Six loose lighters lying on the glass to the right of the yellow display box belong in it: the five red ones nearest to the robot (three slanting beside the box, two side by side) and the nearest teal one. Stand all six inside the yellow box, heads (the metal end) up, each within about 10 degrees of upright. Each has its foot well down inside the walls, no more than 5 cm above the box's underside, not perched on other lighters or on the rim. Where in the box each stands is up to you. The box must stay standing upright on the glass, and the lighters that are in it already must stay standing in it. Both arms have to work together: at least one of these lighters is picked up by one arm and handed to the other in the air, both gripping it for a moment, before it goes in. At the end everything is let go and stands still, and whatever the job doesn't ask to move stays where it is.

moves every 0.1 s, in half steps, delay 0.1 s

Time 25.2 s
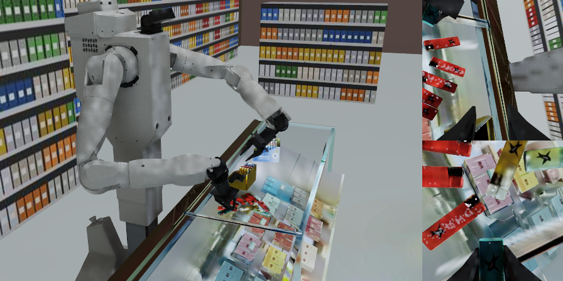C521 R517723635528593522571495430023e394674607 L531685676427565479434439543030e530626785

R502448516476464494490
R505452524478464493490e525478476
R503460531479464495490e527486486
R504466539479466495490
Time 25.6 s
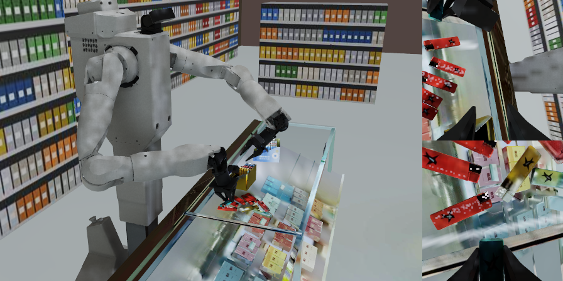C521 R517715638527595513585482451023e398668599 L531685676427565479434439543030e530626785

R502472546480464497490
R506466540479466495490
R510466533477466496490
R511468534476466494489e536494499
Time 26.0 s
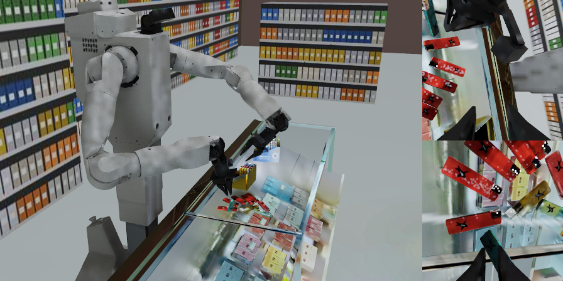C521 R516712647527596505594475476006e404665597 L531685676427565479434439543030e530626785

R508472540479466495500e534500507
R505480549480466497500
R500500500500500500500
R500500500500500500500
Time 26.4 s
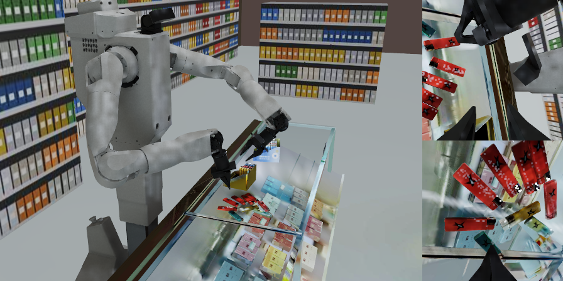C521 R517708654529596498596471500000e410664597 L531685676427565479434439543030e530626785

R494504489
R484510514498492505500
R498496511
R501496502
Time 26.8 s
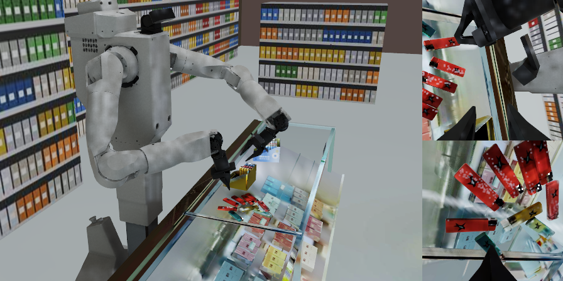C521 R516710653529596496596471501000e409664597 L531685676427565479434439543030e530626785

R500496500
R499496503
R501496502
hold
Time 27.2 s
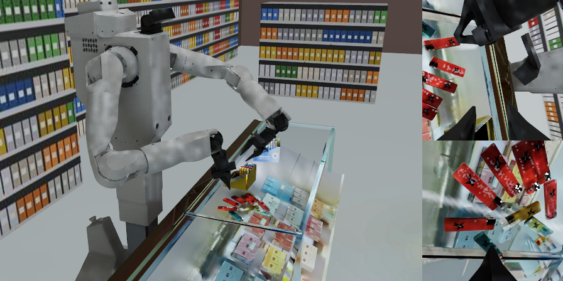C521 R517709653529596496596471501000e410664597 L531685676427565479434439543030e530626785

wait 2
R502500489500492506540
R506500476502482510540
R512500464503474514534
R516500456502470516514
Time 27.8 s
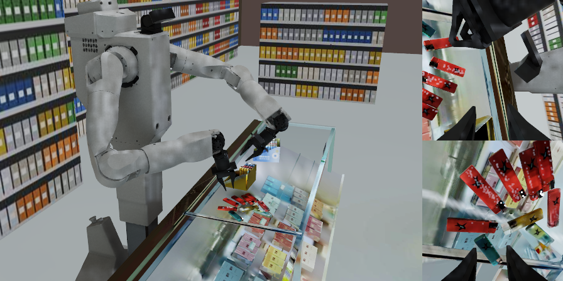C521 R517709652524597502597476510034e411663596 L531685676427565479434439543030e530626785

R511506455502468518500
R513506459502466516500
R510512462502466518500
R510516462502468518500e535470485
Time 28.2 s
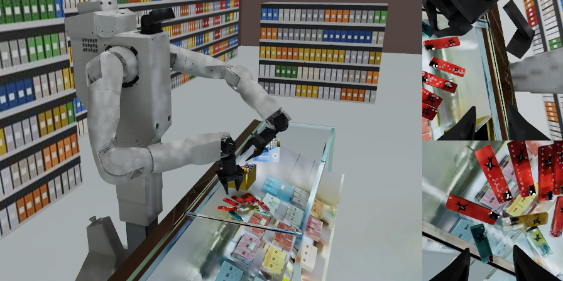C521 R519710645511599509594487532042e416659593 L531685676427565479434439543030e530626785

R510522469502468518500e538472488
R509520473502468516500
R509510479502482510500
R506512493500488506500
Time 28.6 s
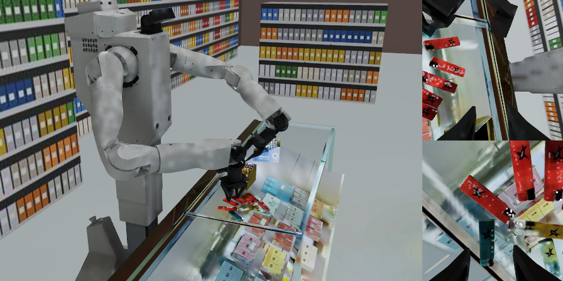C521 R520715640497599512585497552042e422655592 L531685676427565479434439543030e530626785

R500518500501486508500e521484494
R498524501501486508500e523480494
R506510493500492504500
R513498489
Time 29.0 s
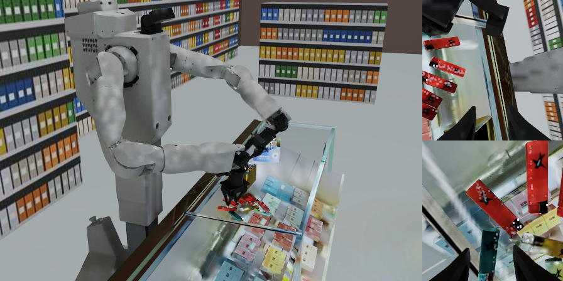C521 R518719641489599512580501560042e425653592 L531685676427565479434439543030e530626785

R507506495
R500516500
R498520501e505488492
R498514501e507484489
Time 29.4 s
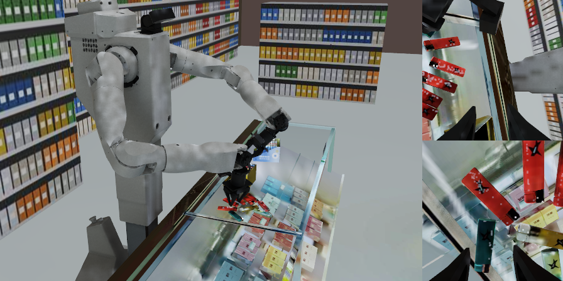C521 R520720640490599513580500560042e426653591 L531685676427565479434439543030e530626785

R500502496
R510490488
R507494489
R499502492
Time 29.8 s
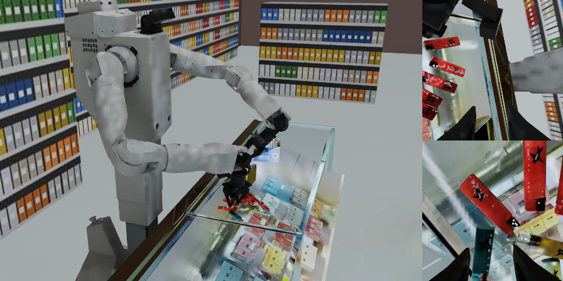C521 R520721641490599513579500561042e427651591 L531685676427565479434439543030e530626785

R498502494
R499502496
hold
hold
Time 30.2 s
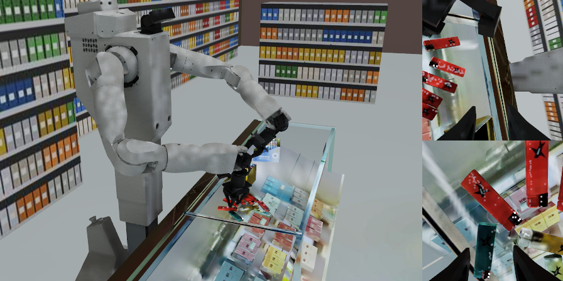C521 R520721640490599512580501560042e427651590 L531685676427565479434439543030e530626785

hold
R496506495499506498500
R490514491499512498500
R488524490499516498500
R490526491499516498500
R494526496500510500500
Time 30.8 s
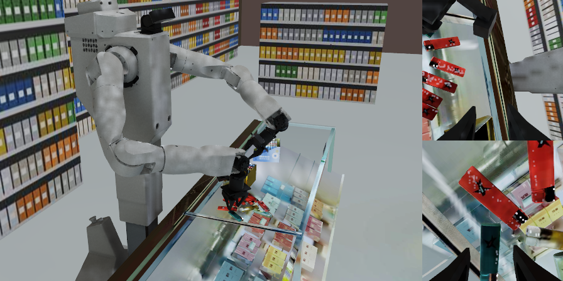C521 R519724638493599512585500553042e425651590 L531685676427565479434439543030e530626785

R497524497
R501516497
R501512502
R501514508
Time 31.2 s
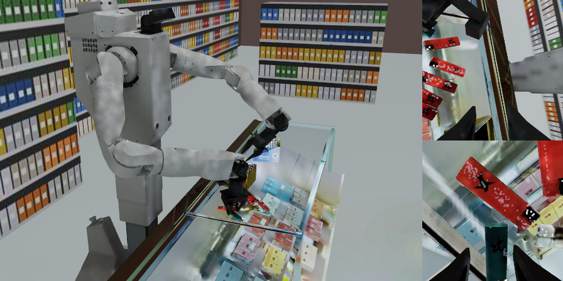C521 R519728636493599512587500549042e424652590 L531685676427565479434439543030e530626785

R501512508
R498512507
R498512507
R498512507
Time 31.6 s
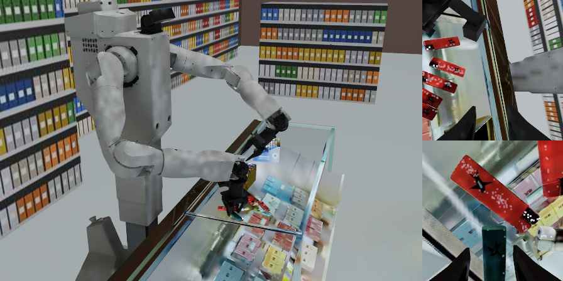C521 R519729636494599512587500549042e424653591 L531685676427565479434439543030e530626785

R496512508
R498508507502498499477
R498506505502498499477
R500504506502498499487
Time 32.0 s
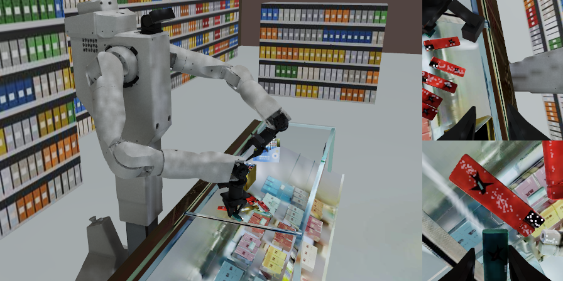C521 R519731636494599512587499549028e424654591 L531685676427565479434439543030e530626785

R498504505
R498504505
R498504505
R498504505500498500506
R498504505
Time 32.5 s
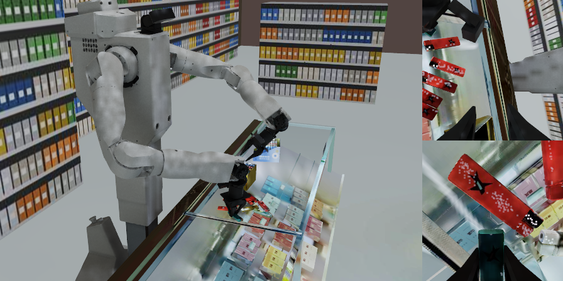C521 R519731636494599512587499550023e424654591 L531685676427565479434439543030e530626785

R498504505
R500502504
R499504503
R499504503
R499498503
R500492504
R499488503
R499486503
R501486497
R502490495
R502492493
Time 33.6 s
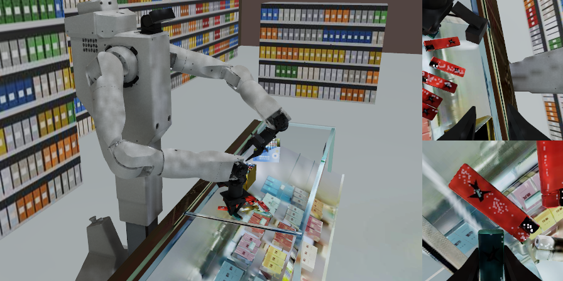C521 R519730638494599513586498551023e424654591 L531685676427565479434439543030e530626785

R502492493
R502492493
R502492493
R500494496
R500496496
R501496497
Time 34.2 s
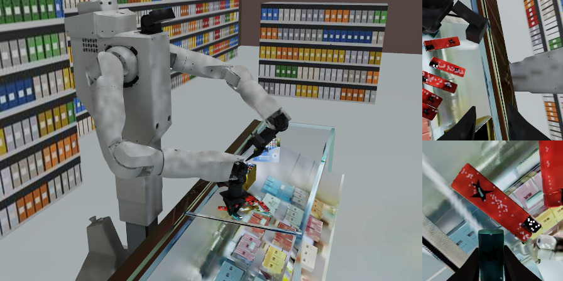C521 R519730638494599513586499551023e424653591 L531685676427565479434439543030e530626785

hold
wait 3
R492474484495498493500
R483448466489496487500
R484432480482494479500
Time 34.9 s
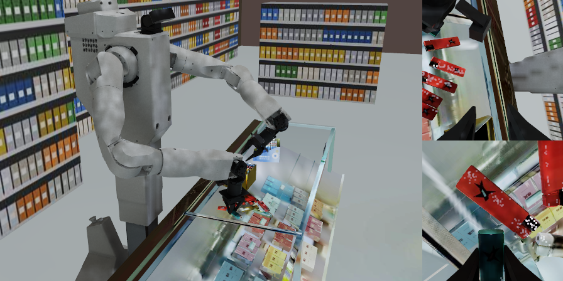C521 R517727637496599511585498552023e422652590 L531685676427565479434439543030e530626785

R489428506478494474500
R495440551479490472500
R501452577479488472500
R501466578480490475500
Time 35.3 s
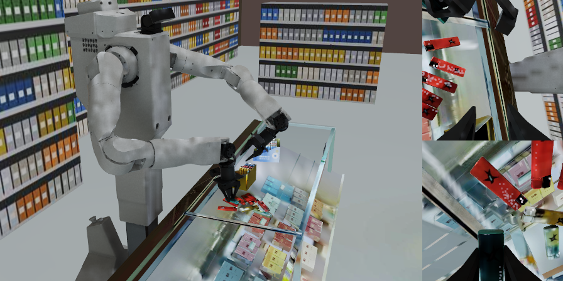C521 R517713638514599495582491556023e418648585 L531685676427565479434439543030e530626785

R504470581481490477500
R505478560487492483500
R510478560489492483500
R509478565483492478500
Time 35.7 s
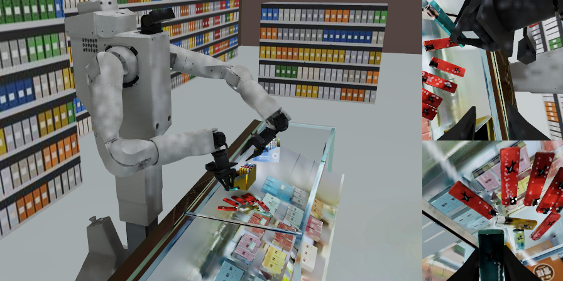C521 R517708651528595484577487562023e421651588 L531685676427565479434439543030e530626785

R508482550487494483500
R505484571490490484500
R510480569483492478500
R511484553487494481500
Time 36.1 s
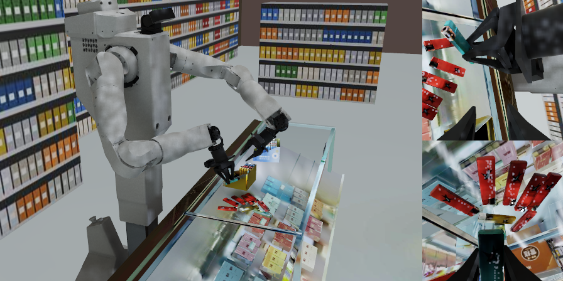C521 R518705660541588475573485566023e426653592 L531685676427565479434439543030e530626785

R507486566493492486500
R508486550488494485500
R511486547488494485500e538504522
R506490545494494489500e535500519
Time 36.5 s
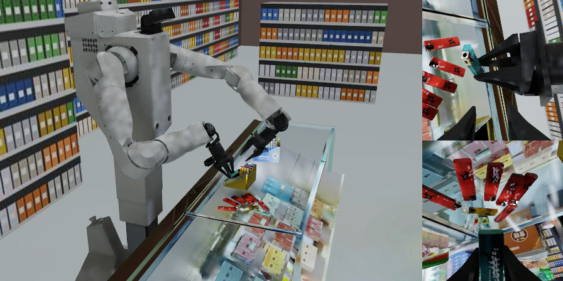C521 R519702670551580469569484570023e431656597 L531685676427565479434439543030e530626785

R508486533495496491500
R511486524495498491500
R506494523495498493500
R503498526496496495500
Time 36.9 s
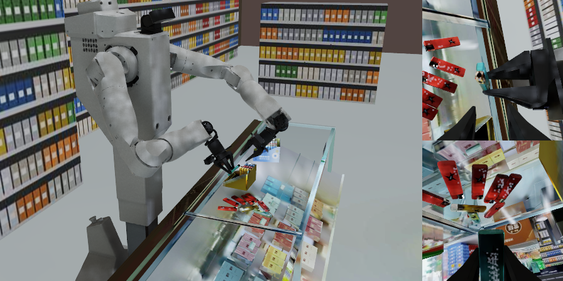C521 R521700675556576467567483572023e436656600 L531685676427565479434439543030e530626785

R502498523496498495500
R505496519496498495500
R505496519496498495500
R504496516
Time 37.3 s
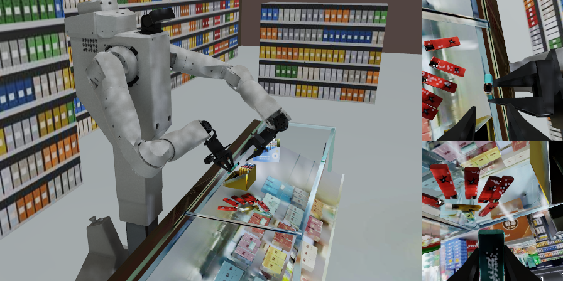C521 R521700679558573465565483574023e438658602 L531685676427565479434439543030e530626785

R502498510
R501500504
hold
hold
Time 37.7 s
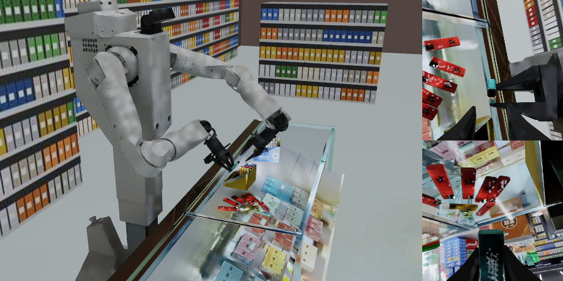C521 R521700680559573465565483574023e439658603 L531685676427565479434439543030e530626785

L487514499
L476526498503500501500
L478522499
L474524499
L475520496
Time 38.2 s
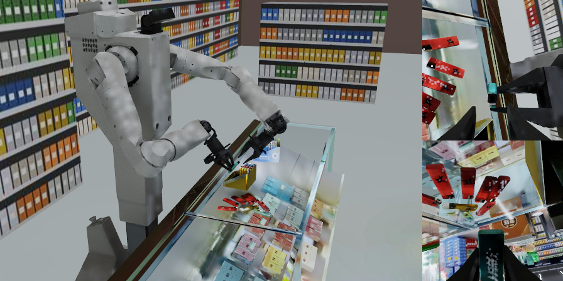C521 R521700680559573465565483574023e439658603 L529688676427565479434439543030e530627785

L477518496
L480516497
L484514497
L484512497
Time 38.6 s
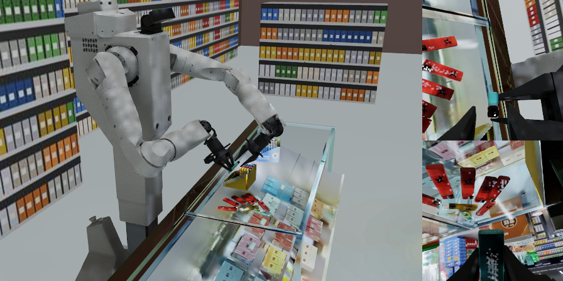C521 R521700680559573465565483574023e439658603 L526691675427565479434439543030e529629785

L484512497
L484512497503500501500
L489508498
L493504498501500502469
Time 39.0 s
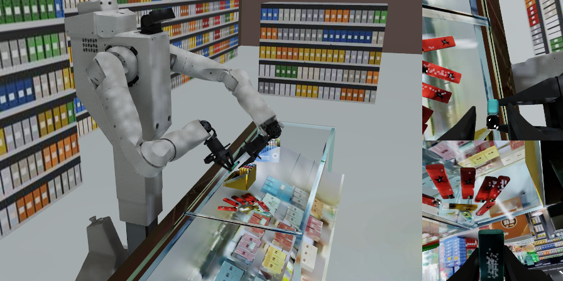C521 R521700680559573465565483574023e439658603 L524693675427565479434439543030e528630785

L496504500501500502469
L496504500501500502483
L496504500500500500491
L496504500500500500491
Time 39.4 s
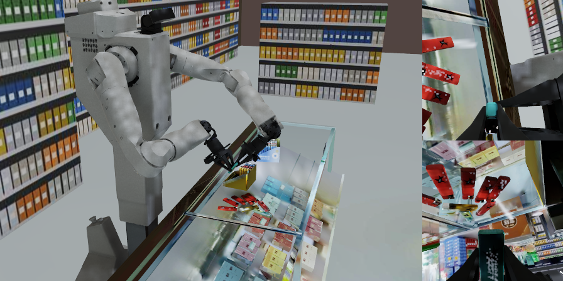C521 R521700680559573465565483574023e439658603 L523693675426564480434438543010e528631785

L496504500500500500491
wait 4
R500498500500500500523
R500498500500500500523
R500498500500500500515
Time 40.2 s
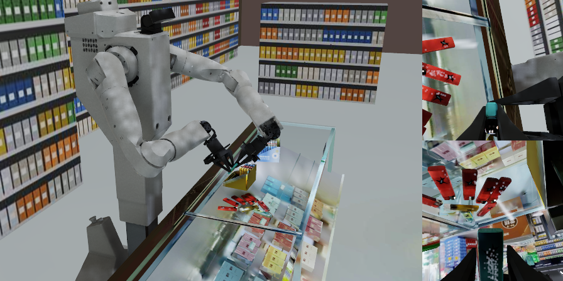C521 R521700680559573465565483574037e439658603 L523694675427565479434439543010e528631785

hold
R490486508
R481474513
R472476493503492508500 L505492496
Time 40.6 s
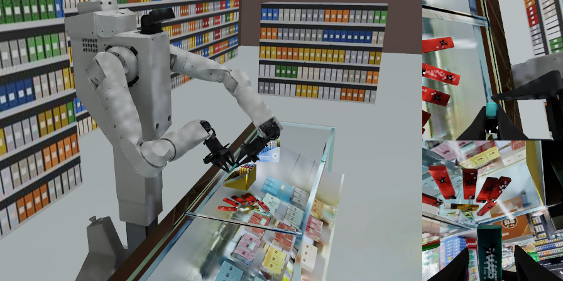C521 R520699681559573465565483574045e438658602 L522694675426565480434438543010e528631785

R470484471506486515500 L507486491
R472498440505482524500 L515480501498492494491
R477508427501480527500 L523474515496484489491
R481516432502478529500 L519474535494474483491
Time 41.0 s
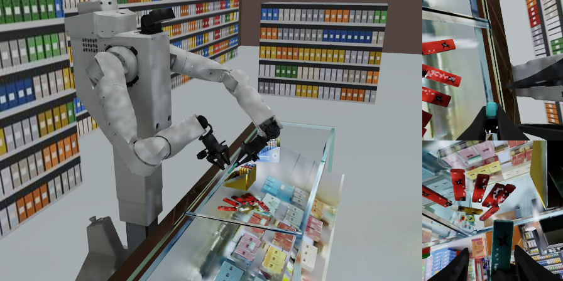C521 R514696677553581475558487581045e434653596 L523692673428566478432440542010e528631786

R483518436504478528500 L521488556493466481491
R488524438505480530500e471448451 L509502565494466483491
R490526438505480530500e476452458 L496512565494466483491e459504613
R498528437504478528500 L492510560494468483491e457498608
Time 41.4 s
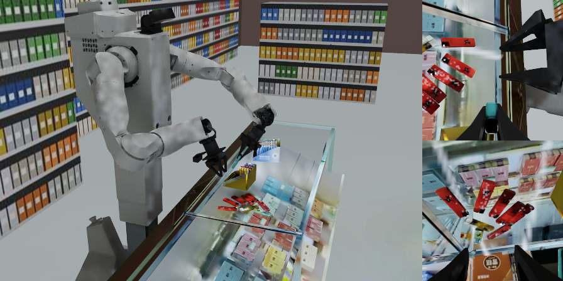C521 R510700667538591486545494589045e428645586 L527688680446573459416454528010e523632804

R493532441504478528500 L494502560494468483491
R494538443505480530500 L504500558492466479491
R496538448505478530500 L496508559493468481491
R499542451505478530500 L484518561494468485491e445490588
